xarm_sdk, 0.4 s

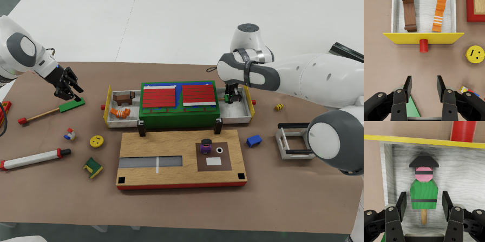R 683 -194 44, 0 0 -100, -99 -15 0, 54. L 597 421 129, 3 -37 -93, -100 -8 0, 45. Camera -2 -10 827, 57 2 -82, 4 -100 0
right.set_servo_cartesian([683.2, -193.6, 43.8, 179.9, 0.2, -81.2])
right.set_gripper_position(519)
left.set_servo_cartesian([597.4, 421.0, 128.6, -179.8, -21.6, -85.5])
left.set_gripper_position(433)

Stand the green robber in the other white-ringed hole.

right.set_servo_cartesian([683.1, -193.5, 43.8, 179.9, 0.2, -81.3])
right.set_gripper_position(109)
left.set_servo_cartesian([597.4, 421.0, 128.6, -179.8, -21.5, -85.4])
left.set_gripper_position(369)
